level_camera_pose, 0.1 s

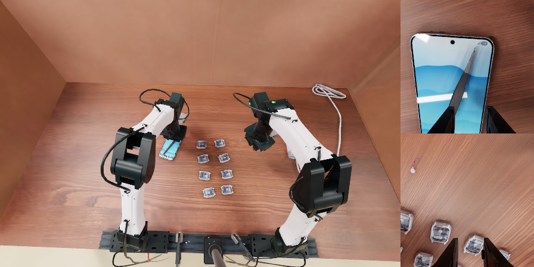R 226 723 337, 0 100 -2, 52 -1 -86, 20. L -97 810 409, 2 100 3, 96 -1 -28, 24. Camera 859, 2 88 47, 100 -2 0
R556681334500600498552499414020 L476703352502600503596499472024

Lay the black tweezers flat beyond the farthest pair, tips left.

R556681334500600498552499414021 L469699352501600505582502443024
